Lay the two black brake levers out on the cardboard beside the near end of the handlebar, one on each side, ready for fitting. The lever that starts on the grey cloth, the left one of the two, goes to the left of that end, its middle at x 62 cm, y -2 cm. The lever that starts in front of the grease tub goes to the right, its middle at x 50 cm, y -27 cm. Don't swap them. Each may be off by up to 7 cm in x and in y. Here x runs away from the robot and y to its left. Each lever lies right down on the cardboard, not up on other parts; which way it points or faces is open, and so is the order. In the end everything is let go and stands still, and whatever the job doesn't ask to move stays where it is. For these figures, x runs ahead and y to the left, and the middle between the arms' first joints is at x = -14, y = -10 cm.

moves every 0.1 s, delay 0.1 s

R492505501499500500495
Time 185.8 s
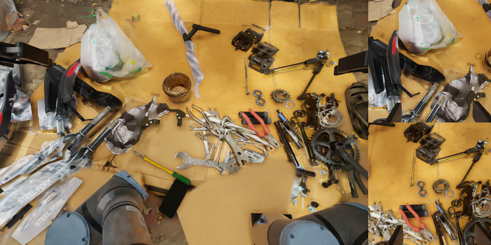C565 R593587329503588547600499496088 L408585333499588547600502498087

R483510502498500500495
R467520505496500501489
R453528506494501501489
R437537509491501502486
R425544510490501502489
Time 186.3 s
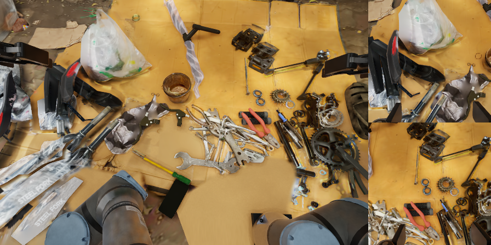C565 R584592330502590544600500495080 L408585333499588547600502498087

R417549511488501502486
R412552511488501502489
R410553511488501502486
R408554512488501502489
R407554512488501502486
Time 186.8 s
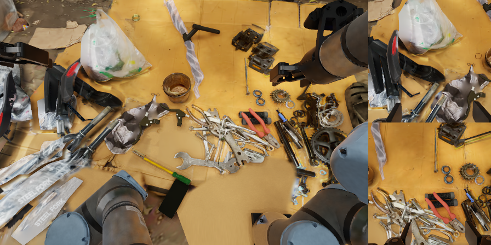C565 R559606334500594533600502494066 L408585333499588547600502498087

R407554511488501502489
R407555511488501503487
R407554511488501503489
R407553512488501503486
R407553512488501503489
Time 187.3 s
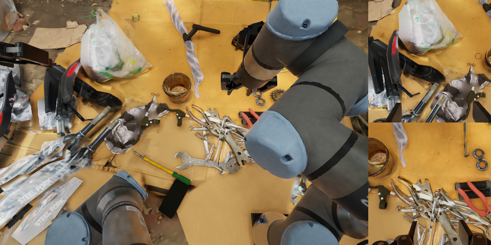C565 R531623337498598521600504493053 L408585333499588547600502498087

R409556512488501503489
R411559511488501503492
R416565510488501503495
R421571510488501503500
R435572508489501502500
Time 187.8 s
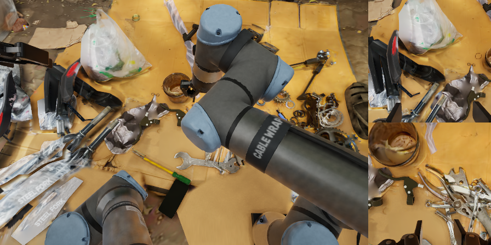C565 R504641340495600508599505491042 L408585333499588547600502498087

R448573506490501502500
R464563504493501501500
R476553502495501501500
R486536501
R493524499
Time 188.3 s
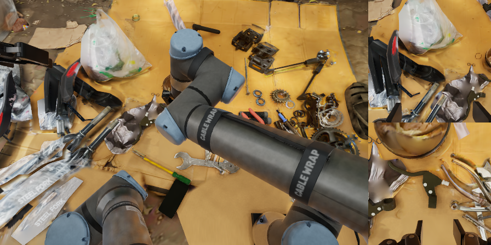C565 R491659342494600500599506490042 L408585333499588547600502498087

R497513499
R499507499
R499504499
R500502499
hold
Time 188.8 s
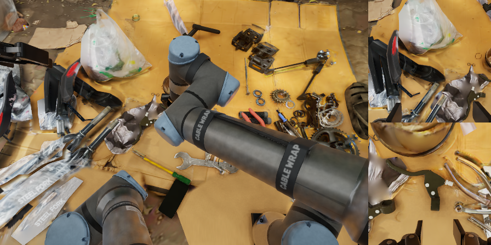C565 R491662342494600499599506490042 L408585333499588547600502498087

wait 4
R499509500
R498518500
R497535501500500499500
R496549501
R496553501500500498500
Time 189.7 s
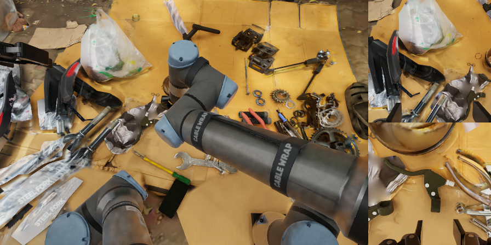C565 R490668341494600499599506490042 L408585333499588547600502498087

R497554500
R498545500
R498536500
R499528500
R499523500
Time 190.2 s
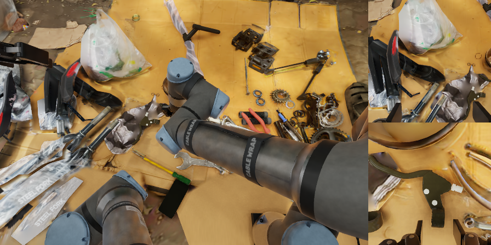C565 R489682341495600499599505490042 L408585333499588547600502498087

R499521500
R499519501
R500514501500500500460
R500509501500500500460
R500505501500500500460
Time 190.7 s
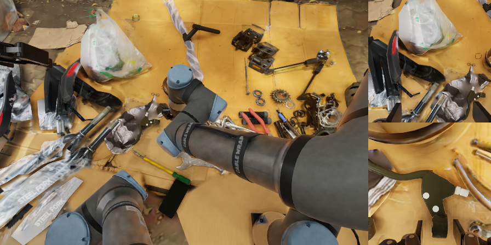C565 R489687341495600499599504490042 L408585333499588547600502498087

hold
R500500501500500500467
R500499500500500500481
R500490499500500500481
R500481498500500500481
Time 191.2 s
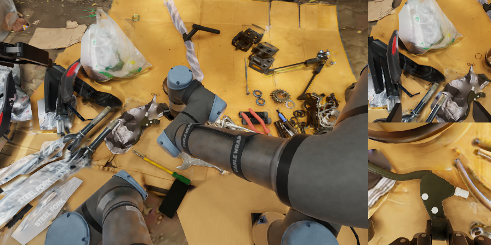C565 R489688341495600499599504490020 L408585333499588547600502498087

R500464496
R498449495
R497445494
R497446494
R497459495
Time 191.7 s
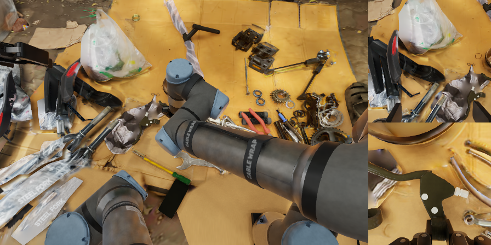C565 R489677340496600499599504490020 L408585333499588547600502498087

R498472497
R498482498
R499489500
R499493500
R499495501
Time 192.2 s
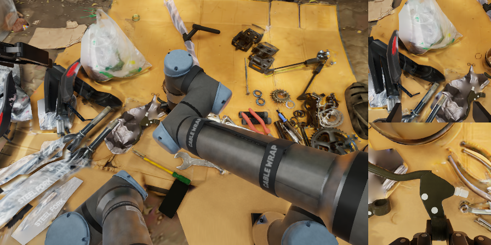C565 R489670339496600499599504490020 L408585333499588547600502498087

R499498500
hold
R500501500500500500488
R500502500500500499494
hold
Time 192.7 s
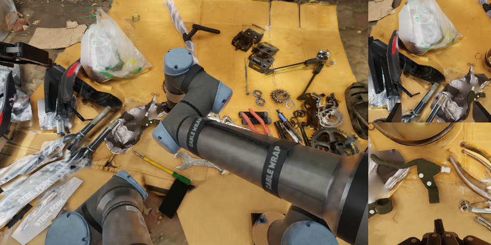C565 R488669339495600499599505490000 L408585333499588547600502498087

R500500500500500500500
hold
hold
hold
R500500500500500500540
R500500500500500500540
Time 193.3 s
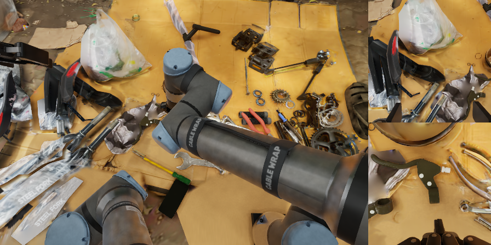C565 R488669339495600499599504490000 L408585333499588547600502498087

R500507508500496500540
R499514516501493500540
R498529520501488499533
R497542521501484499518
R497543516501487499500
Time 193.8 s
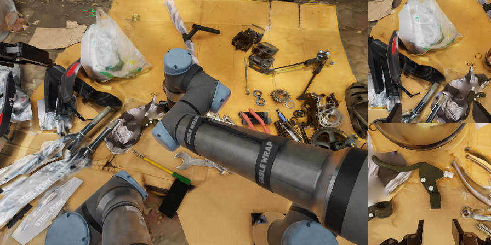C565 R488674342496600499600504497041 L408585333499588547600502498087

R498540511501490499500
R499534507501494499500
R500529503
R501526501
R501524500
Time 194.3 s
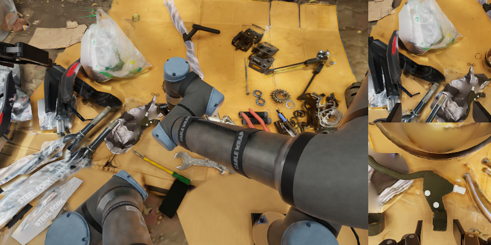C565 R487684345496600500600504505042 L408585333499588547600502498087

R501517500500500500460
R501512500500500500460
R501507500500500500460
R501504500
R501502499499500500467
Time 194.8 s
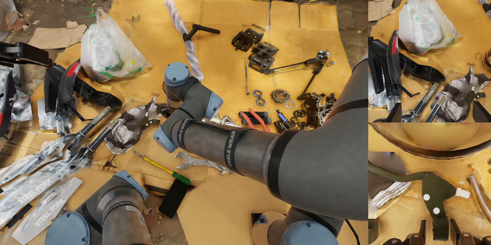C565 R487688345496600500600504505020 L408585333499588547600502498087

R501501499499500500481
R500491497499500499481
R499481495500500499481
R497463490
R494446488
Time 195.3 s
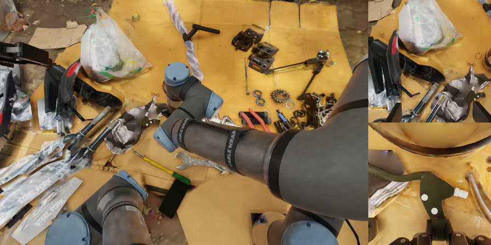C565 R487686344497600499600503505020 L408585333499588547600502498087

R493442488
R494443488
R495457491
R497471494
R498483497
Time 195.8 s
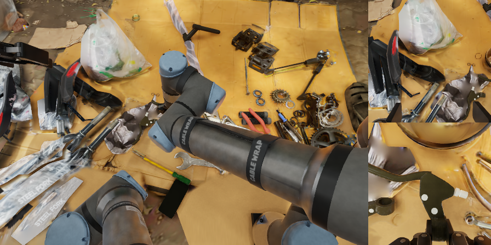C565 R486672341497600500600503505020 L408585333499588547600502498087

R498490498
R498494499
R498495500
R499496500
R499497501
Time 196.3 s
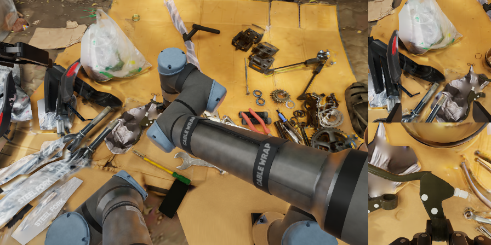C565 R485669340497600500600503505020 L408585333499588547600502498087

hold
hold
hold
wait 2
R503492501 L507507500500496499494
R505483502 L513514499500492497494
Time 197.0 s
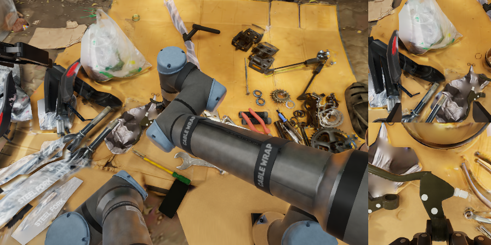C565 R485669340497600500600503505019 L408585333499588547600502498087

R519474511 L527528499500483494487
R532467520500501500490 L538539498500476492487
R551472532500502500490 L550551498499468490485
R566478541500503501490 L559560497499463488486
R577486547500503501490 L565566497500459487485
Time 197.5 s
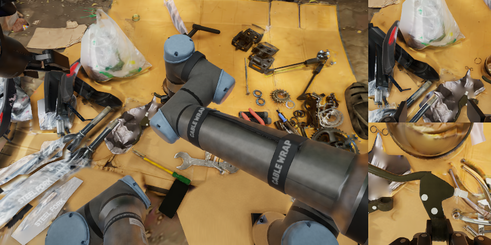C565 R494661346497600500600503504019 L419596332495589546598495521074

R584492551501503501490 L569570496500457486487
R587496553501503500490 L570572496500455486485
R589498554501503500490 L571573496500455485487
R590499555501503500490 L571574495500455485485
R591501555500503500490 L572574495500455485487
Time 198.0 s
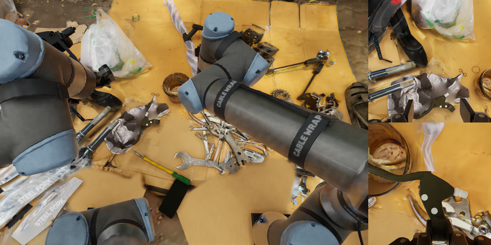C565 R519659362496600501600504501019 L439617332488590542577482562057

R590510554500503500490 L570576496500455486485
R588518553500503500490 L567578497500455486487
R577538546500503500490 L561583500499455486492
R567555540501503500490 L555586503499455486494
R548565529 L542584506499459487500
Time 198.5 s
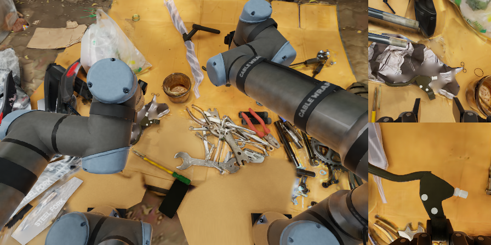C565 R544664378496600502600504498019 L459640332484593535536473589041

R533570519 L531581509500463488500
R520563510 L519568509500473492500
R511553504 L510555509500483495500
R506541501 L504537506500490497500
R504532499 L501523504500495499500
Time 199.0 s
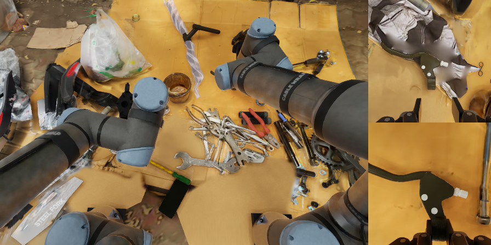C565 R552682384496600503600504497019 L467661335484594529505471596042

R503522499 L500513502
R502515499 L500507501
R502509499 L500504500
R502506499
R501504498
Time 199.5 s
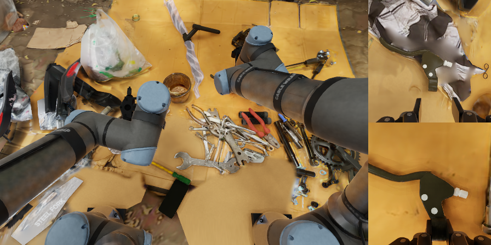C565 R552687384496600503600504497019 L467664336483594529503471596042

R501503498
R501503498
R501502499
hold
hold
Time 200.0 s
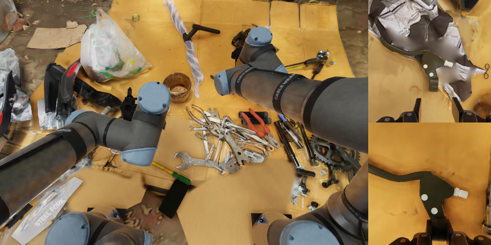C565 R552688383496600503600504497019 L467664335483594529503471596042

hold
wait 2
R500499500500501500527 L499508503
R500499500500501500527 L498516505
R500498500500501500527 L497532510
R500498500500500500527 L495546514
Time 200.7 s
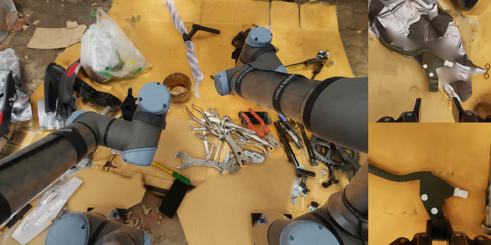C565 R552688383496600502600504496021 L467667336483594529503471596042

R500489500500500500526 L494550515
R500479500500500500509 L494550515
R501460500500500500540 L494542512
R501444500500500500540 L495534510
R501431500501500500540 L496527507
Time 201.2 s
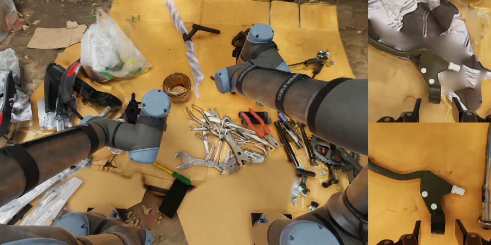C565 R553682383497600502600504496046 L465680340483594529503471596042

R501423500501500500540 L496522506
R501428500501500501533 L496520506
R500436500500500501518 L497518506
R500455500 L497514504500500499460
R500471500 L498509503500500499460
